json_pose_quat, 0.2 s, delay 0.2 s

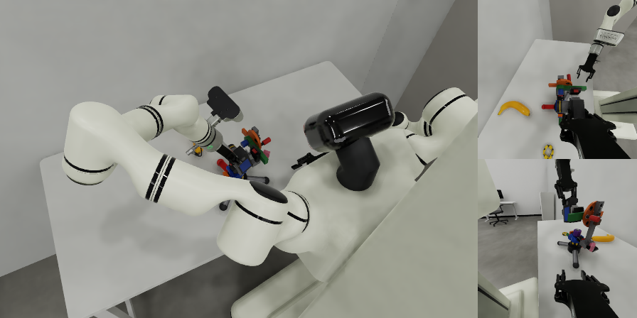R 228 -98 101, 27 77 -58, 94 -33 0, 44. L 292 102 254, 5 -45 -89, -99 -14 1, 35. Camera -176 348 1035, 48 -27 -83, -49 -87 0
{"right": {"position": [0.228, -0.098, 0.101], "rotation": [0.266, -0.724, -0.513, -0.376], "gripper": 0.044}, "left": {"position": [0.292, 0.102, 0.254], "rotation": [0.155, 0.735, -0.638, 0.171], "gripper": 0.035}}

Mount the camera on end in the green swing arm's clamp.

{"right": {"rotation": [0.265, -0.724, -0.514, -0.376], "gripper": 0.045}, "left": {"position": [0.290, 0.098, 0.248], "rotation": [0.153, 0.727, -0.641, 0.192], "gripper": 0.000}}
